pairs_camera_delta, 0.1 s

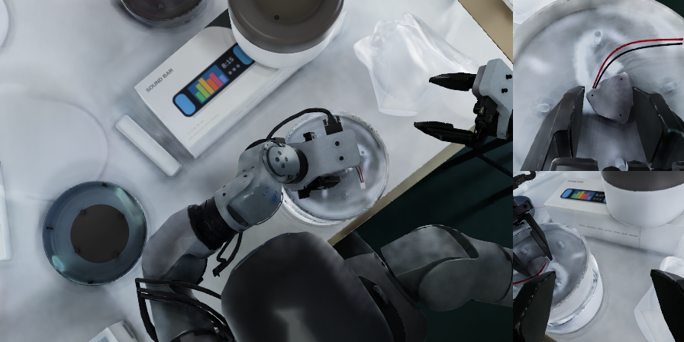R 239 -93 782, -86 -21 47, 39 -86 33, 67. L 115 -8 855, 62 -1 78, 22 96 -17, 36. Camera 987, 0 -16 -99

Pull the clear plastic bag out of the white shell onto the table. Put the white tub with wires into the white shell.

R: position x=+0 y=+0 z=+0 rotation rx=+0.0 ry=-0.2 rz=+0.1 grip=-1 | L: position x=+0 y=+0 z=+7 rotation rx=+0.0 ry=+0.0 rz=+0.0 grip=-21
